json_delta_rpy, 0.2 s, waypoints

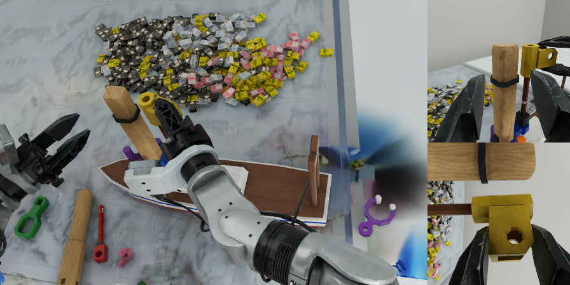R 360 27 253, 81 59 1, 0 -2 100, 32. L 330 151 260, 69 -70 16, -71 -70 0, 37. Camera 0 -198 717, 53 25 -81, 14 -97 -21

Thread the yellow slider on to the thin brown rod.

{"right": {"position": {"x": -0.3, "y": -0.1, "z": -4.2}, "rotation": {"roll": -1.5, "pitch": 2.0, "yaw": 0.4}, "grip": 0.38}, "left": {"position": {"x": 0.0, "y": -0.2, "z": 0.0}, "rotation": {"roll": 0.1, "pitch": 0.1, "yaw": 0.0}, "grip": 0.46}}
